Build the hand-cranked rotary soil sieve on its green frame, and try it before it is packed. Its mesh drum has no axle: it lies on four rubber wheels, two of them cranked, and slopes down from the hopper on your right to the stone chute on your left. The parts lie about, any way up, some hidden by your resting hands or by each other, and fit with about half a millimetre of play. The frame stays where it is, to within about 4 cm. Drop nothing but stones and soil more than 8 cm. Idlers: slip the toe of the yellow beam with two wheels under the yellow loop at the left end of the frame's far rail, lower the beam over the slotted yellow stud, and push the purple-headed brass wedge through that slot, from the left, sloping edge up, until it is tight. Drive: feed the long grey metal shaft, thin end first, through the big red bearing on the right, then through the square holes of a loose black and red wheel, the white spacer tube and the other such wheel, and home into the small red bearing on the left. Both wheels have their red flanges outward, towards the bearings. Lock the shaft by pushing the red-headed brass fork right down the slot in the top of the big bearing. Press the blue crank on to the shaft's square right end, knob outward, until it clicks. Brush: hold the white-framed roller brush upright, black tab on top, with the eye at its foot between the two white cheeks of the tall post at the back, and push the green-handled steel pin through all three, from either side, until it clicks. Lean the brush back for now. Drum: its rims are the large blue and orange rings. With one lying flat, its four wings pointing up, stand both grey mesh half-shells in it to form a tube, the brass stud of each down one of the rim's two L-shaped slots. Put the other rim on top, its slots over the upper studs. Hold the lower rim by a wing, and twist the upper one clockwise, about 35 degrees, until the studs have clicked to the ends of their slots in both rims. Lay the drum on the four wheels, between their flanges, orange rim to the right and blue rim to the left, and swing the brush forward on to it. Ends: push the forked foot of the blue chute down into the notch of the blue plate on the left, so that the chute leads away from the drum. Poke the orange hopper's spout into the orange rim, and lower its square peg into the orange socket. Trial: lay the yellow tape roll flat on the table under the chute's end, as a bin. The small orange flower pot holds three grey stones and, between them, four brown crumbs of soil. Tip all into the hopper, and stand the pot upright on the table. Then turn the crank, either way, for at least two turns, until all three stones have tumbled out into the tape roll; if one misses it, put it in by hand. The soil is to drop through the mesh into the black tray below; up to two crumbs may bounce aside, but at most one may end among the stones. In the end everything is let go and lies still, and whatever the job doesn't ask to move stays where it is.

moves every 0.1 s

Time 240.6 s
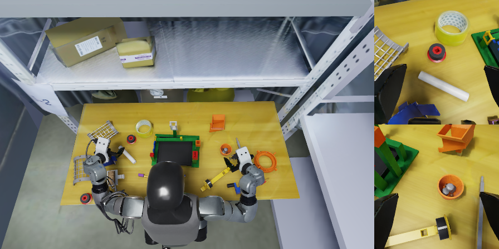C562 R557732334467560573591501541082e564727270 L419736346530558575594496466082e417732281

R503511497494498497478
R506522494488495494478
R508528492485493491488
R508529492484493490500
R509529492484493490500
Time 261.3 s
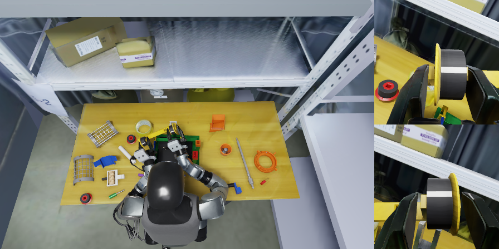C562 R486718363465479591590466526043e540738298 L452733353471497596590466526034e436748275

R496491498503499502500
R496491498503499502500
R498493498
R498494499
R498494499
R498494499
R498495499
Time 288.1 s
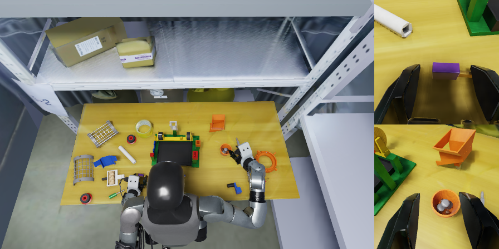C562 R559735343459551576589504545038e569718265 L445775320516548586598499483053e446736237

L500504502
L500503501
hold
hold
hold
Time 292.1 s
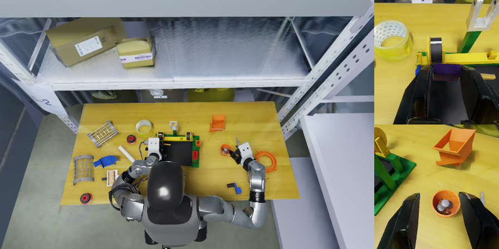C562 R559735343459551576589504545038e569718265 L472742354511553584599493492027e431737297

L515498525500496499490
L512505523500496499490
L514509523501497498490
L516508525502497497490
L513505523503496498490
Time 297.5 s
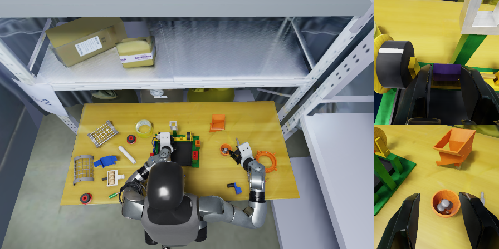C562 R559735343459551576589504545038e569718265 L481757368507550586599490498027e443741300

L501491504503499498490
L501491504502499498490
L502492503
L502492503
L502492503503500498490
L502492503503500498490
L503491503502500498490
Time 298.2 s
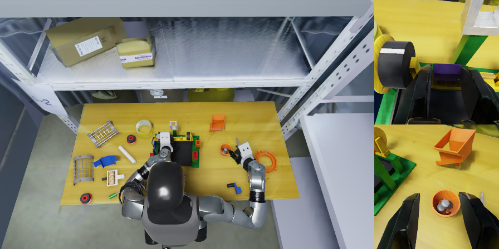C562 R559735343459551576589504545038e569718265 L481757368507550586599490498027e443741299

L502491503
L502492503
L503491504503500498490
L503491504503500498490
L503493502503500498490
L503494501503500498490
L503494501
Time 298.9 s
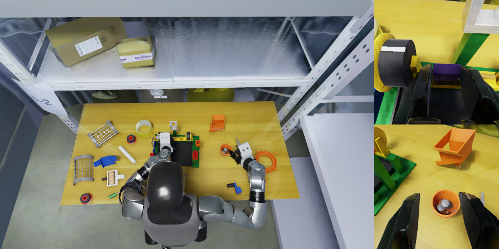C562 R559735343459551576589504545038e569718265 L481758367506550586599490498027e443742299

L503492502502500498490
L503492503
L503492503
L503492503502500498490
L502492503503500498490
L503492503503500498490
L502492503502500498490
L502492503502500498490
L503492503
L502491503503500498490
L502491503503500498490
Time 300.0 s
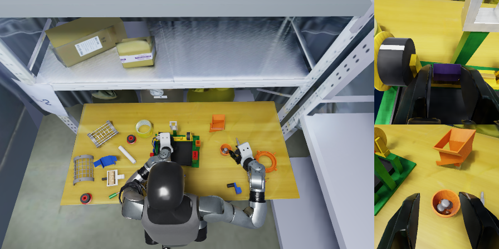C562 R559735343459551576589504545038e569718265 L481758367507550586600490498027e443742299

L503492503502500498490
L502492503
L502492503
L504493504
L506494505501500499490
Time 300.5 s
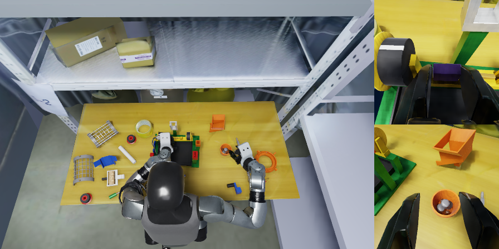C562 R559735343459551576589504545038e569718265 L481758367507550586600490498027e443742299

L506494504
L505493502
L504493500
L504492499
L505492501502500498490
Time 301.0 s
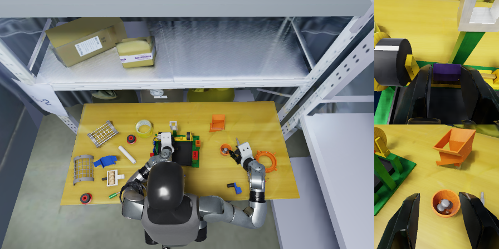C562 R559735343459551576589504545038e569718265 L482758367506551586600491498027e444742300

L505493503
L505494505
L505493506
L506492503503501498490
L508492502503501498490
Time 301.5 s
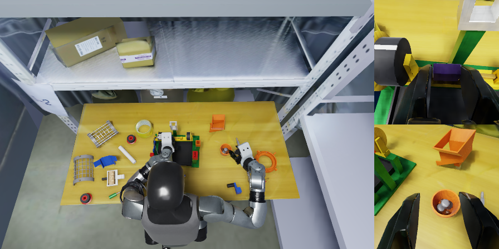C562 R559735343459551576589504545038e569718265 L482758367505551586600492499027e444742300

L508492502503501498490
L507492502502501498490
L507492502502501497490
L508492502502501497490
L508492502502501497490
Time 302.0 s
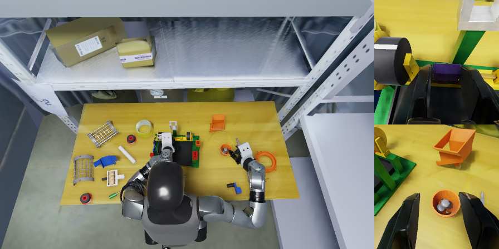C562 R559735343459551576589504545038e569718265 L482758367504551586600493500027e445742300

L507492502502502497490
L508492502502502497490
L508492502502502497490
L507492502502502497490
L508492502502502497490
L508492502502502497490
L507492502502502497490
L507492502502502497490
L507493502503502497490
L506494501504502498490
L506492502502502498490
L506490503499502498490
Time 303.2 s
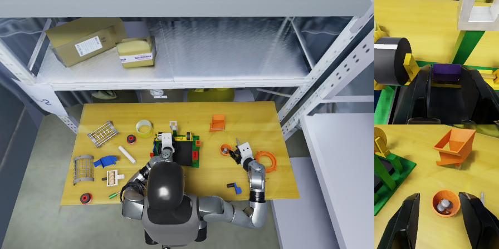C562 R559735343459551576589504545038e569718265 L482758367505550586600493499027e445742300

L506492503499502498490
L505494505
L503496504502500498490
L503496504504500497490
L503496502506500498490
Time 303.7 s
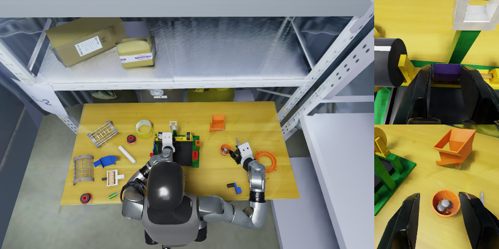C562 R559735343459551576589504545038e569718265 L483758367507552585600492497027e445741300

L502496501507499498490
L502495499506500499490
L502495498505500499490
L503494498
L504493498501501499490
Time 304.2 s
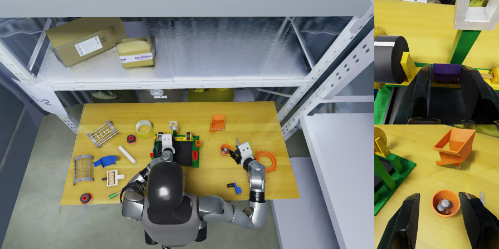C562 R559735343459551576589504545038e569718265 L483758367505546589600491499027e445743298

L504492499498502499490
L505492501497502499490
L506493502496502498490
L505494503496501498490
L505496502500501498490
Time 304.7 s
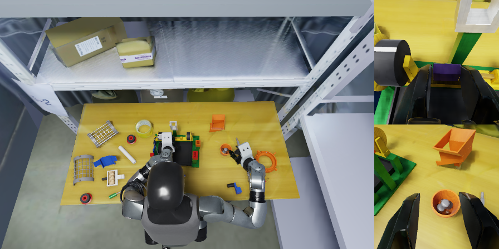C562 R559735343459551576589504545038e569718265 L483757367505551586600492498028e445742300

L505497502504501498490
L504496502504501498490
L504495501503501498490
L503495501
L504495501
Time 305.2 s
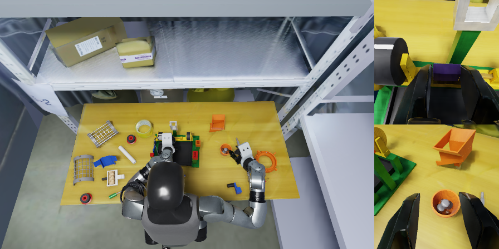C562 R559735343459551576589504545038e569718265 L483758367506549587600491498028e445742299

L504494501
L504494501
L504494501
L504494501
L504494501
L504495501
L503496501
L502496501
L502497501
L502496501
L502497501
L502497501
L502496501
L502497501
L502497501
L502497501
L503496501
L504496501500500500490
L504496501
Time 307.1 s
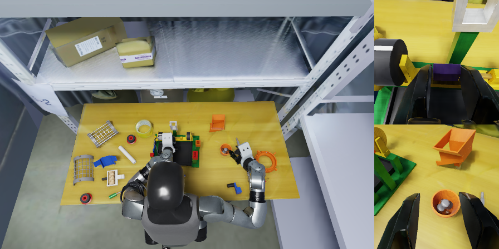C562 R559735343459551576589504545038e569718265 L483757367506549587600492498028e445742299

L504497501
L503497501
L503497502
L503496502
L502496501
L502496501
L502497501
L502496502
L502496501
L502497501
L502496501
L502496502
L504497501
L507497500
L507497500501500499514
L506497500
